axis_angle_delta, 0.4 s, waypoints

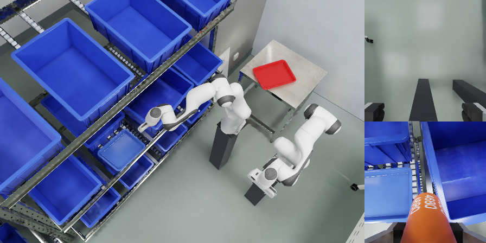R 555 -574 289, 3 -34 -94, -100 -3 -3, 43. L 320 258 297, -4 -2 -100, 3 -100 2, 78. Camera 1054 320 2104, -33 -36 -87, -74 67 1

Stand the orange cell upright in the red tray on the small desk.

right position: -9.4 1.3 1.1; rotation: 0.83 0.45 0.33 4.1; gripper: 0.0
